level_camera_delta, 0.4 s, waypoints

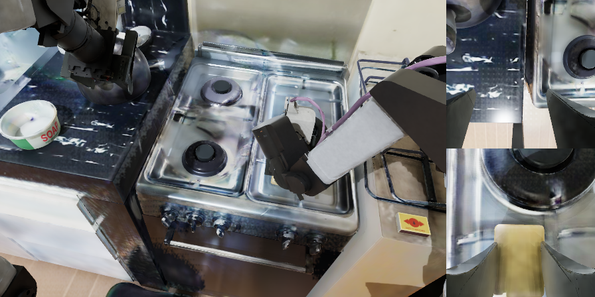R 142 593 447, 18 58 79, 98 0 -22, 43. L -229 398 501, 11 83 55, 98 1 -20, 79. Camera 548, -1 77 64, 100 1 0

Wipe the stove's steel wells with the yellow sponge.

R505517484493496498487 L500500500500501500501
